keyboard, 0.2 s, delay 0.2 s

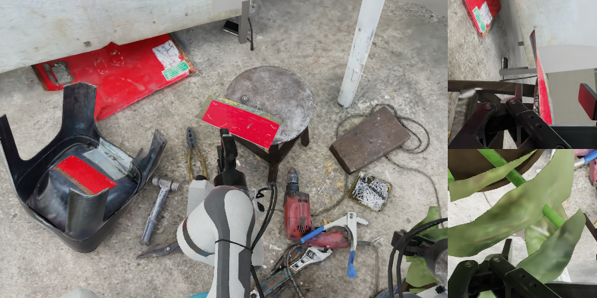R 391 818 182, 11 87 48, -97 -1 24, 87. L -3 938 458, -14 21 97, 12 -97 22, 64. Camera 1226, 0 91 42, 100 0 0

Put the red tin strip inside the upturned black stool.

L> a2 f4 w13 x1
